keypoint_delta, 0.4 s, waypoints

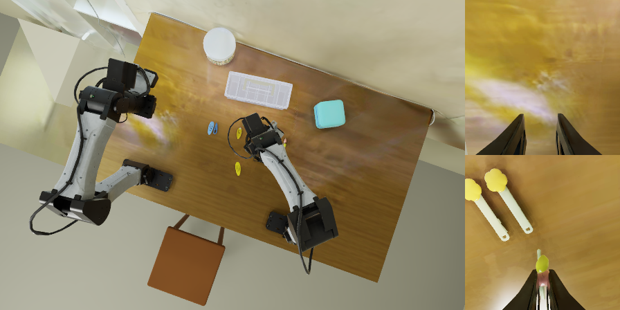R 92 902 44, 1 100 -5, 78 -4 -62, 10. L -274 767 194, 9 97 23, 94 0 -34, 28. Camera 942, -1 100 4, 100 1 0

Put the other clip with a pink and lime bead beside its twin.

R558484520496499501497501520 L500500500504500498496500501
